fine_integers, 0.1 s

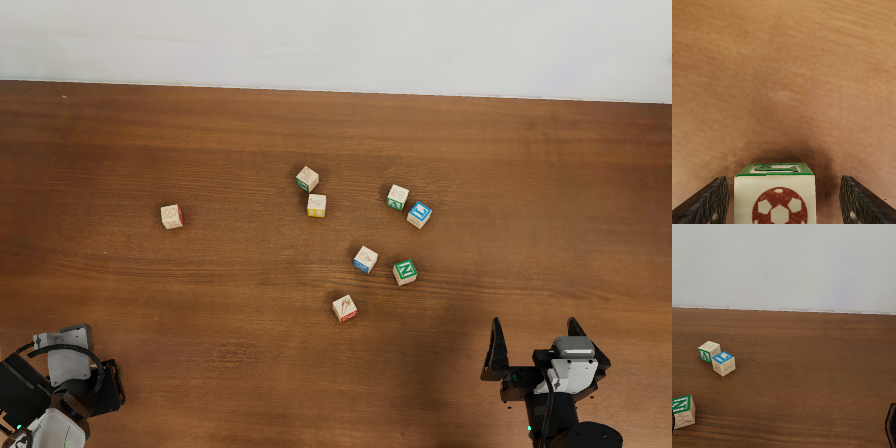R 243 -231 185, 99 5 -10, 5 -100 0, 100. L 178 399 18, 48 14 -86, 30 -95 2, 56. Camera 37 26 906, 43 1 -90, 5 -100 1
24334,-23123,18496,-23086,-598,-20804,9968,17819,39879,1782,-29359,-4626,-7968,5639

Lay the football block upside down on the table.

24334,-23123,18513,-23079,-598,-20810,9967,17580,40067,1593,-29292,-4689,-7703,5146
